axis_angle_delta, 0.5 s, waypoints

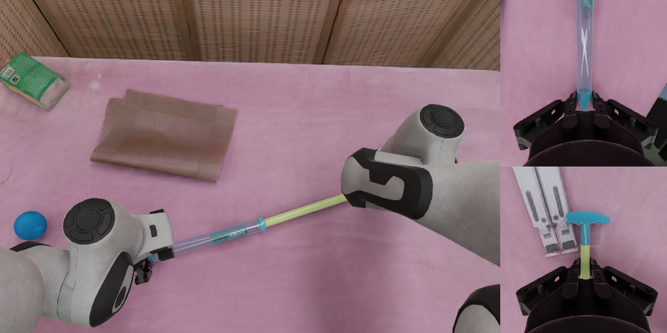R 539 -281 26, 0 0 -100, -92 -39 0, 17. L 339 227 23, 0 0 -100, -94 -35 0, 29. Camera 233 6 863, 37 1 -93, 7 -100 2

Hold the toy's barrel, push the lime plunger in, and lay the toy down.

right position: -0.1 0.0 2.5; rotation: -0.17 -0.06 -0.98 0.8; gripper: 0.0
left position: -0.1 0.0 2.6; rotation: -0.40 0.85 -0.35 0.3; gripper: 0.1
